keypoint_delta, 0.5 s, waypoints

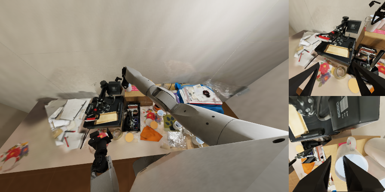R -211 641 595, -24 97 2, 13 1 99, 32. L -321 625 136, -43 40 81, 89 2 46, 89. Base. Head -25 54. Camera 991, -1 80 59, 100 1 0

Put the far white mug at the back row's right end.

R517417484503502498504501507 L500500500500500500500500500 B500500500
